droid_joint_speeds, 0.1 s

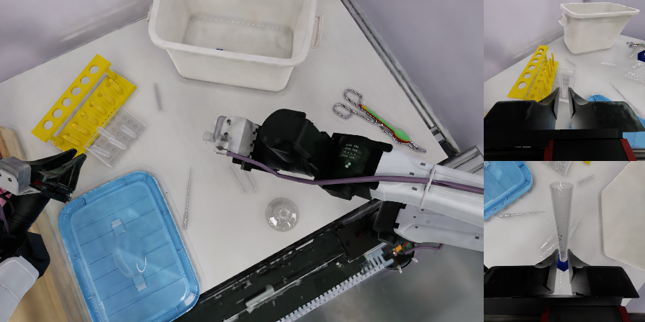R joints 37 71 45 -15 -2 -16, 277 -105 129, 59 48 -65, 73 -66 18, 19. L joints 8 106 47 48 62 10, 435 216 121, 58 -81 -10, -81 -58 2, 23. Camera 141 -27 741, 19 -9 -98, -47 -88 -1

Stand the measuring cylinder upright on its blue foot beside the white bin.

[-0.15, 0.37, -0.11, 0.76, -0.30, 0.06, 1.00, 0.00, 0.00, 0.00, 0.00, 0.00, 0.00, 0.72]
